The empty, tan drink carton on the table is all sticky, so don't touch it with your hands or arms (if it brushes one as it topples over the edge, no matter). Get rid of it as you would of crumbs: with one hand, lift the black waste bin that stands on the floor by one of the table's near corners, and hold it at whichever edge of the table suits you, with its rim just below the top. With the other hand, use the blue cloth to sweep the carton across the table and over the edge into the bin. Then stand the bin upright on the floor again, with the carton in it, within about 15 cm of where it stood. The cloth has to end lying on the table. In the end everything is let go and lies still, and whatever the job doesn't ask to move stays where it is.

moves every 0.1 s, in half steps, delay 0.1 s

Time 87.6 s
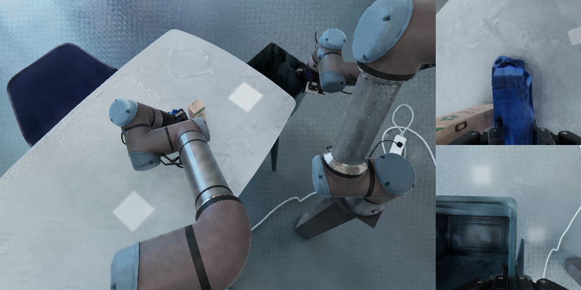C566 R589769433495600505573507432006 L472743376541587529429550450033

L538498532
L538500532
L540500531
L537500531
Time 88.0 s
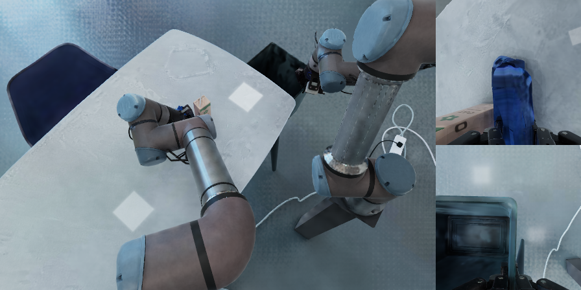C566 R589769433495600505573507432006 L477743380541587529429550450033

L537500531
L537500531
L538500532
L538500532
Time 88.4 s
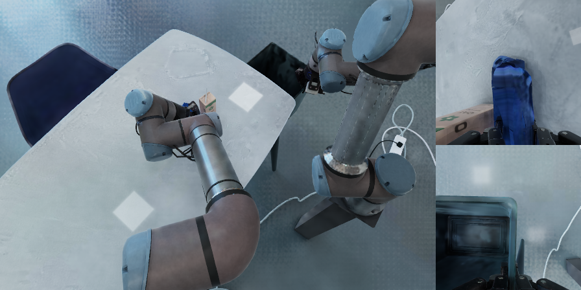C566 R589769433495600505573507432006 L481743383541587529429550450033

L538500532
L540500531
L540500531
L537500531
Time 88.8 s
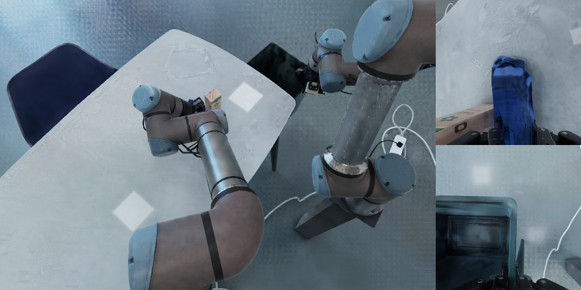C566 R589769433495600505573507432006 L486743387541587529429550450033

L537500531
L537500531
L538500532
L538500532
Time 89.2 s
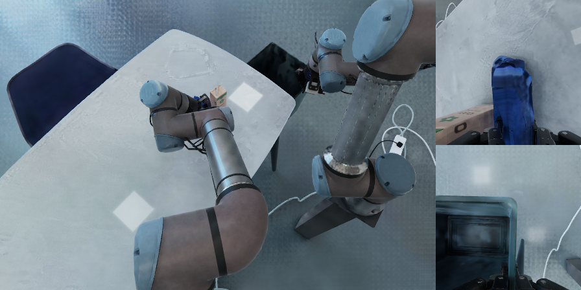C566 R589769433495600505573507432006 L491743390541587529429550450033

L538500532
L540500531
L540500531
L538500532
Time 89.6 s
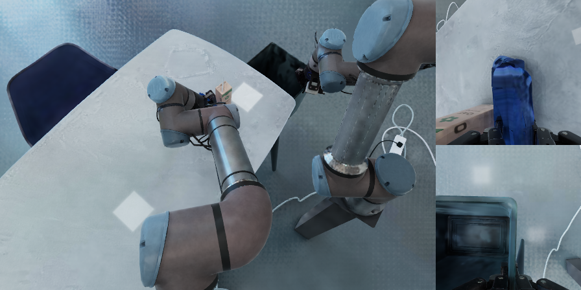C566 R589769433495600505573507432006 L495743394541587529429550450033

L538500532
L538500532
L538500532
L540500531
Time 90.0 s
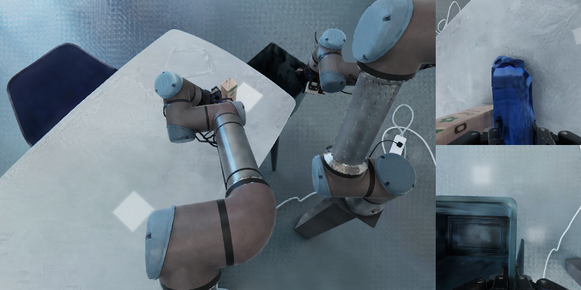C566 R589769433495600505573507432006 L500743398541587529429550450033

L539500530
L539500530
L539500530
L537500531
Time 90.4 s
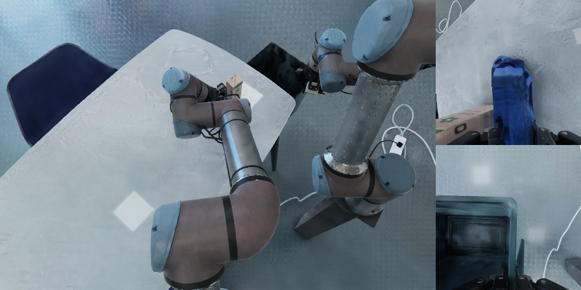C566 R589769433495600505573507432006 L505743401541587529429550450033

L528500525
L527500523
L525500520
L525500520
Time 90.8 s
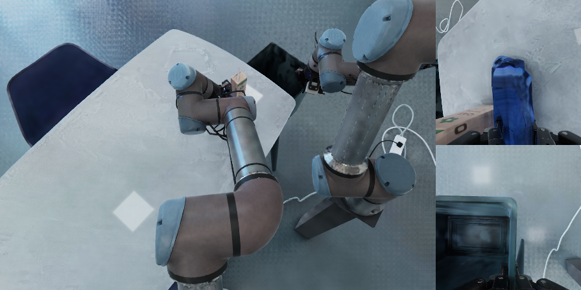C566 R589769433495600505573507432006 L509743404541587529429550450033

L525500520
L522500519
L522500519
L518502517
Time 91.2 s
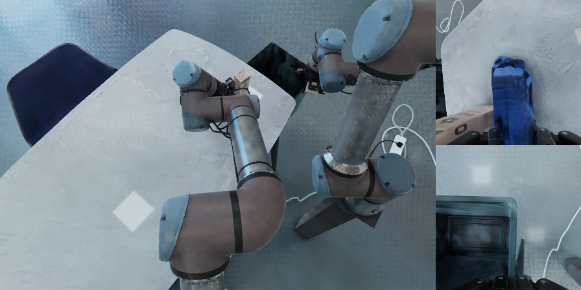C566 R589769433495600505573507432006 L512743407541587529429550450033

L517502515
L516502513
L515500512
L512500511
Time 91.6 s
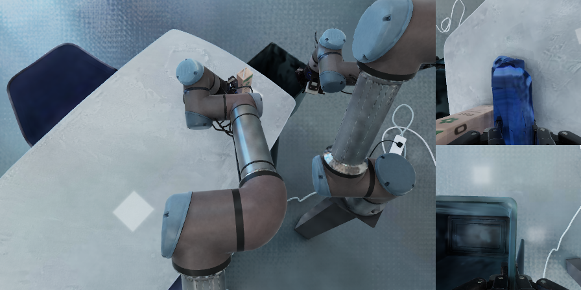C566 R589769433495600505573507432006 L514743408541587529429550450033

L512500511
L511500510
L508500509
L508500509
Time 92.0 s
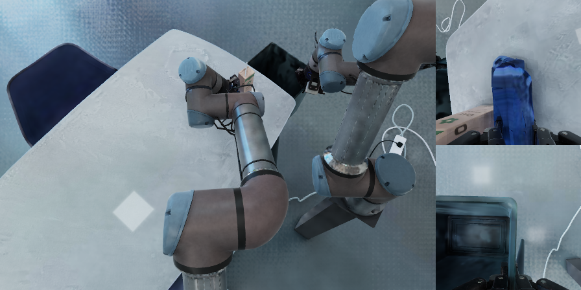C566 R589769433495600505573507432006 L515743409541587529429550450033

L507500507
L507500507
L506502506
L506502506
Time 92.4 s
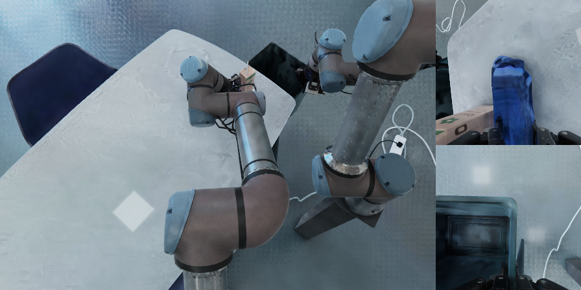C566 R589769433495600505573507432006 L516743410541587529429550450033

L506502506
L506500506
L506500506
L506500506
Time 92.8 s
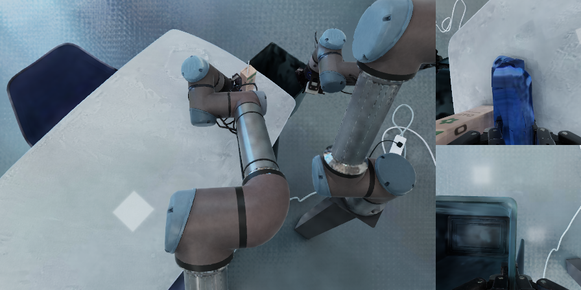C566 R589769433495600505573507432006 L517743411541587529429550450033

L506500506
L504500507
L503500505
L502500503
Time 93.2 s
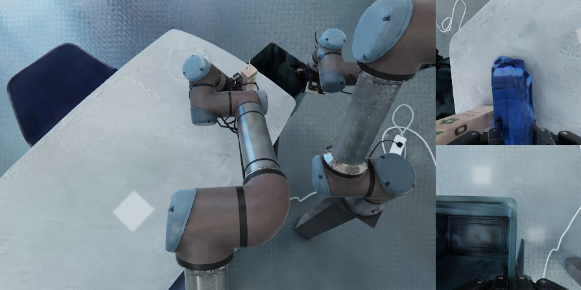C566 R589769433495600505573507432006 L518743411541587529429550450033

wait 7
L510500508
L520500516
L529500522
L534500526
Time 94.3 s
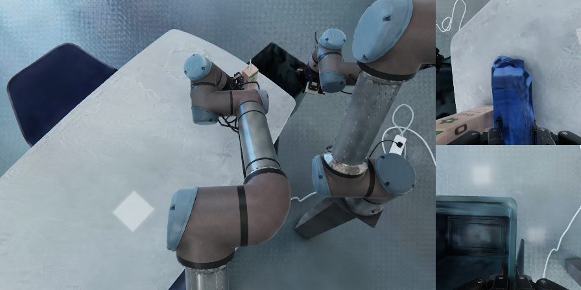C566 R589769433495600505573507432006 L519743413541587529429550450033

L533500524
L534500526
L534500526
L536500526
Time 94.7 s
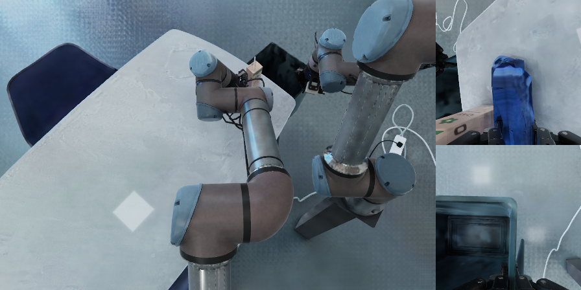C566 R589769433495600505573507432006 L523743416541587529429550450033

L538502528
L539502530
L539502530
L540500531
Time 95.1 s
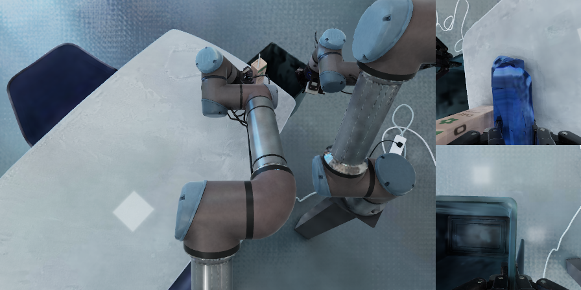C566 R589769433495600505573507432006 L527743419541587529429550450033

L539500530
L531500522
L530500521
L528500520
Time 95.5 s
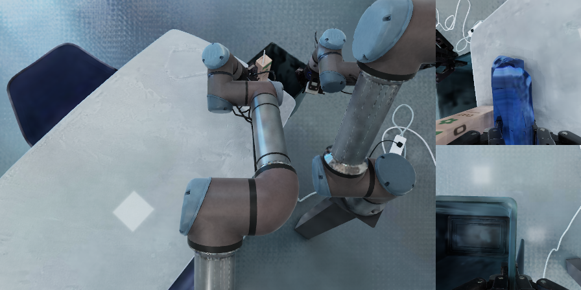C566 R589769433495600505573507432006 L532743422541587529429550450033

L528500520
L526500519
L524502518
L523502516
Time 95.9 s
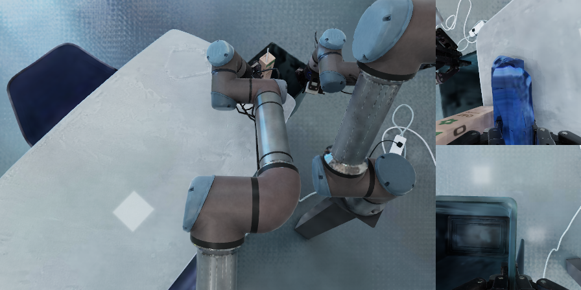C566 R589769433495600505573507432006 L535743425541587529429550450033

L520502516
L519500514
L518500512
L517500511
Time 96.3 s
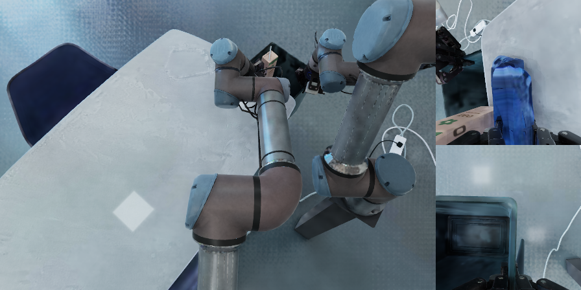C566 R589769433495600505573507432006 L537743427541587529429550450033

L514500510
L514500510
L513500508
L510502508
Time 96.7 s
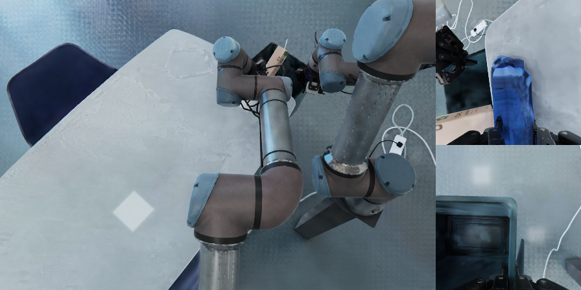C566 R589769433495600505573507432006 L539743428541587529429550450033

L509502506
L509502506
L508500504
L508500504
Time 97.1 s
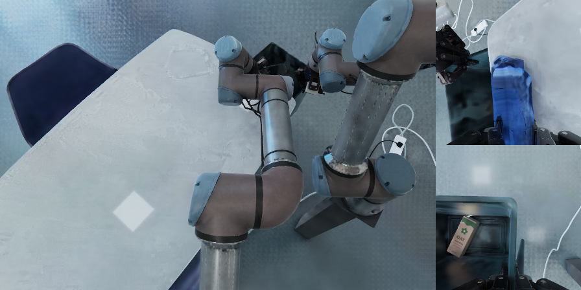C566 R589769433495600505573507432006 L540743429541587529429550450033

L508500504
L508500504
L506500506
L506500506
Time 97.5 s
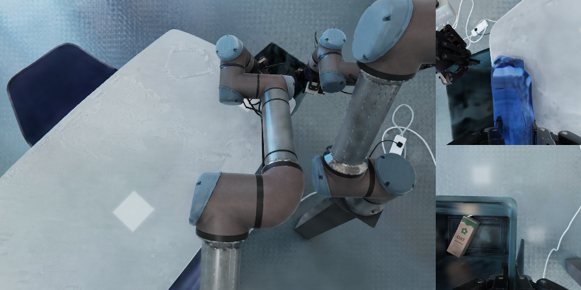C566 R589769433495600505573507432006 L541743429541587529429550450033

L506500506
L508502504
L508502504
L505500504
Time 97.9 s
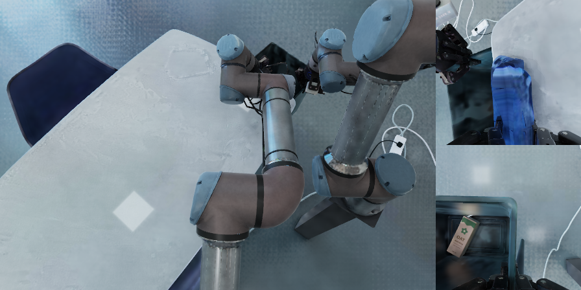C566 R589769433495600505573507432006 L542743430541587529429550450033

L504500502
hold
hold
hold
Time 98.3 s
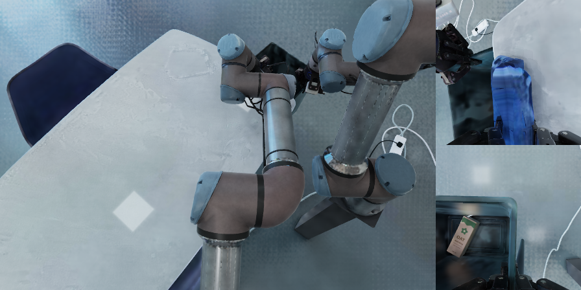C566 R589769433495600505573507432006 L543743431541587529429550450033

hold
L466494477496500508490
L400482432485500522490
L368476405478502529490
L379476414481502526490
L412478436486502519490
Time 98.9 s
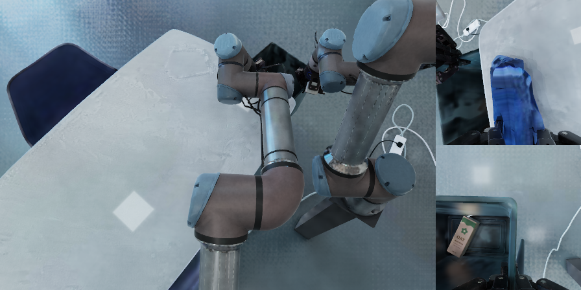C566 R589769433495600505573507432006 L535743425535590525426543448033

L449484462492500510490
L472488480496500505490
L486492490
L492494496
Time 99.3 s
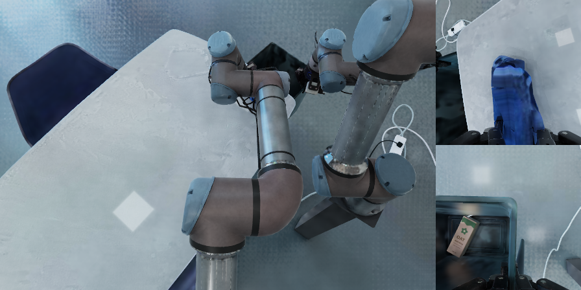C566 R589769433495600505573507432006 L527741419530593520424536446033

L496494498
L497496499
hold
hold
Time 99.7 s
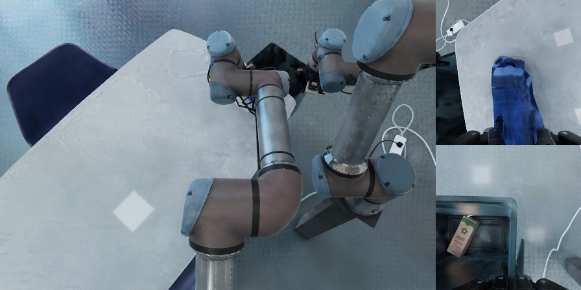C566 R589769433495600505573507432006 L526740418529594520423535446033

hold
hold
hold
hold
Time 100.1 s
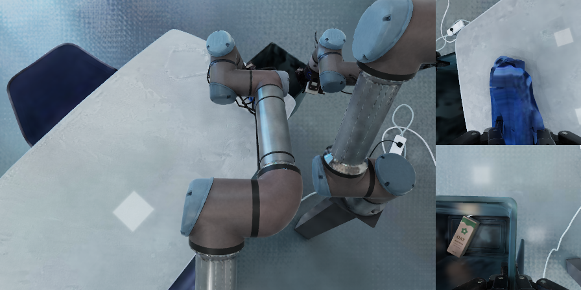C566 R589769433495600505573507432006 L526740418529593520423536446033

hold
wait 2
R502506503
R509524513500506500494
R519550528500514500494
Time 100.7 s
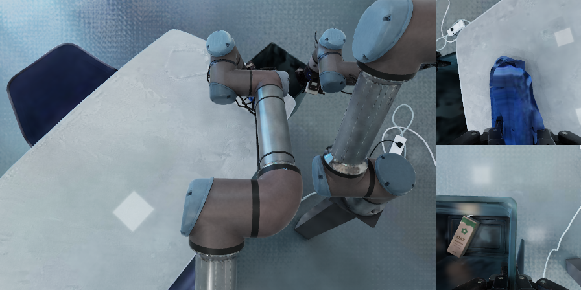C566 R589769433495600505573507432006 L526740419529593520424536446033

R532582546500526500494
R546620559500536500494
R558656567500546500494
R570692567500554500494
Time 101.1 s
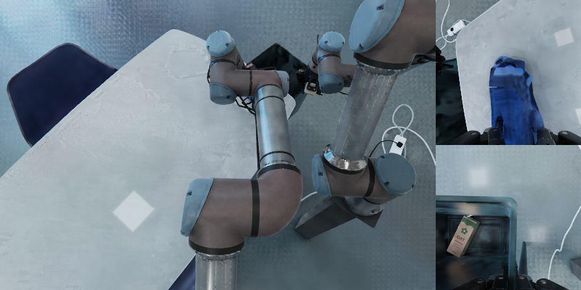C566 R593777437495600505566507425006 L526740419529593520424536446033

R579724558500560500494
R585750542500566500494
R567698525500552500494
R567710507500554500494
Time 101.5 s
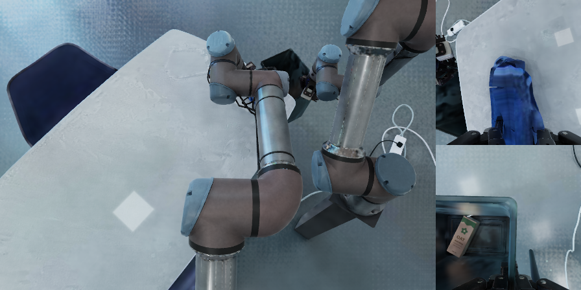C566 R601802445497600506547507412006 L526740419529593520424536446033

R564720484500556500494
R565742464500560500494
R552694466500548500494
R548696449500548500494
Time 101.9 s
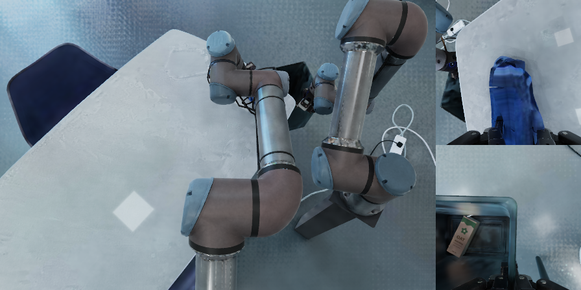C566 R609828444498600507525507404006 L526741419529593520424536446033

R541690435500548500494
R536688424500548500494
R532678417500546500494
R525650421500540500494
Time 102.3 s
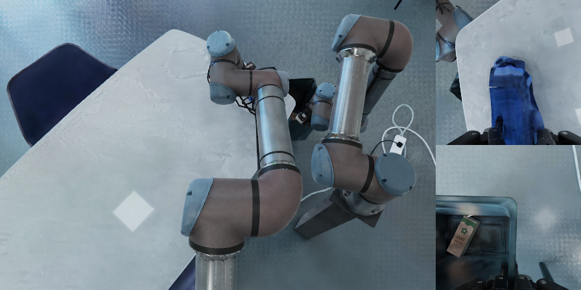C566 R614851438499600507506507400006 L526741419529593520424536446033

R516612437500530500494
R509572456500520500494
R504542473500510500494
R503522486
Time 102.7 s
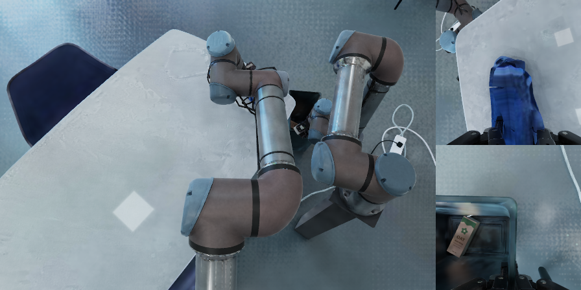C566 R617866430500600507492507401006 L526741419529593520424536446033

R503510493
R502504496
hold
hold
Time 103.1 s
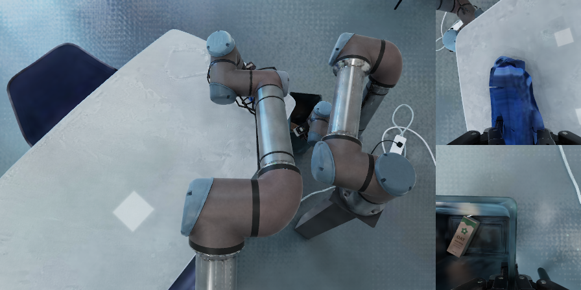C566 R617868428500600507491507401006 L526741419529593520424536446033

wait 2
R500502500 L500504500
R500504500 L500510500
R500506500 L500514500
R498508501 L500518500
R499508503 L502520499
R498508501 L502522499
R498508501 L502520499
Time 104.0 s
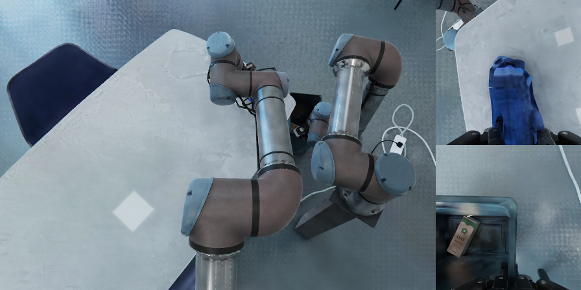C566 R617869428500600507491507401006 L526741419529593521424536446033

R500506500 L502518499
R500506500 L501516497
R500508500 L501514497
R500508500 L501514497
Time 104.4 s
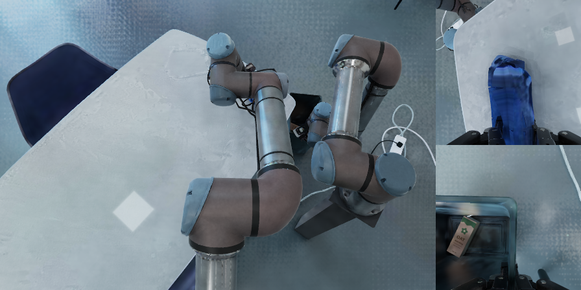C566 R617870428500600507491507401006 L526742419529593521424536447033

R498508501 L501512497
R499508503 L501512497
R499508503 L501512497
R499508503 L501512497
